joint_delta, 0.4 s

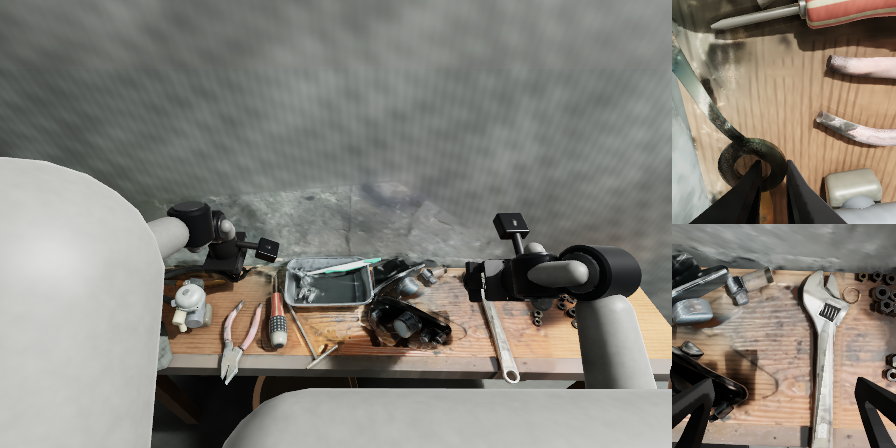R joints 25 18 11 -149 37 89 19, 418 -222 156, 53 3 -85, 3 -100 -1, 89. L joints -29 49 -45 -87 -27 19 -66, 501 293 61, -1 0 -100, -100 2 1, 15. Torso joints 562. Base. Camera 64 60 671, 70 1 -71, 0 -100 -1

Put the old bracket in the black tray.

L497501499496500498500485
